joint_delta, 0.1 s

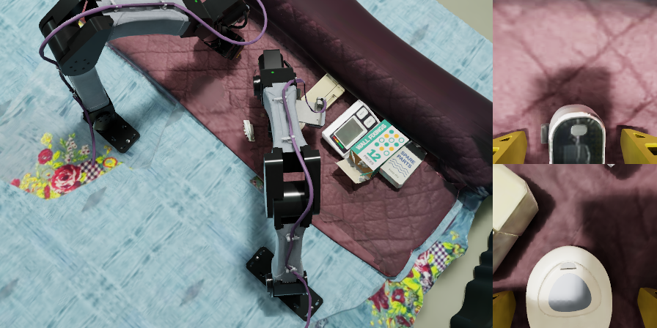R joints 46 128 97 -65 18 102, 315 -59 17, 15 -29 -94, -83 -56 4, 81. L joints -19 101 63 -34 -8 -22, 361 212 40, 33 3 -94, 8 -100 -1, 61. Camera 34 -156 1038, 12 11 -99, 67 -75 0

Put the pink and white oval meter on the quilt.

R498506491523507497494 L500500500500500500499
